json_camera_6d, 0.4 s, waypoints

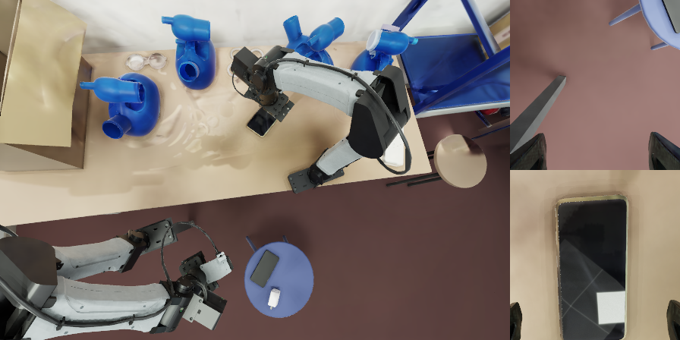R 50 -218 691, 12 -4 99, 79 61 -7, 97. L -156 307 654, 6 11 99, 49 86 -13, 66. Camera 728, 9 -19 -98
{"right": {"position": [0.050, -0.218, 0.691], "rotation": [0.599, -0.794, -0.105, 0.792, 0.607, -0.067], "gripper": 0.097}, "left": {"position": [-0.156, 0.307, 0.654], "rotation": [0.870, -0.492, 0.004, 0.489, 0.863, -0.128], "gripper": 0.066}}

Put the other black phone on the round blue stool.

{"right": {"position": [0.051, -0.222, 0.683], "rotation": [0.603, -0.785, -0.141, 0.786, 0.615, -0.057], "gripper": 0.098}, "left": {"position": [-0.156, 0.305, 0.655], "rotation": [0.872, -0.489, -0.004, 0.485, 0.866, -0.122], "gripper": 0.066}}
